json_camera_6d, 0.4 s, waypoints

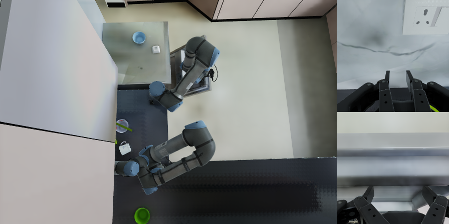R 327 -326 1973, 3 19 98, 5 98 -20, 88. L -449 334 1215, -85 9 52, 0 -98 18, 32. Camera 2418, 0 -20 -98
{"right": {"position": [0.327, -0.326, 1.973], "rotation": [0.998, -0.053, -0.021, 0.048, 0.979, -0.196], "gripper": 0.088}, "left": {"position": [-0.449, 0.334, 1.215], "rotation": [-0.524, -0.153, -0.838, 0.000, -0.984, 0.179], "gripper": 0.032}}

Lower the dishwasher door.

{"right": {"position": [0.345, -0.322, 1.993], "rotation": [0.998, -0.055, -0.030, 0.048, 0.979, -0.196], "gripper": 0.088}, "left": {"position": [-0.449, 0.334, 1.215], "rotation": [-0.524, -0.153, -0.838, 0.000, -0.984, 0.179], "gripper": 0.032}}
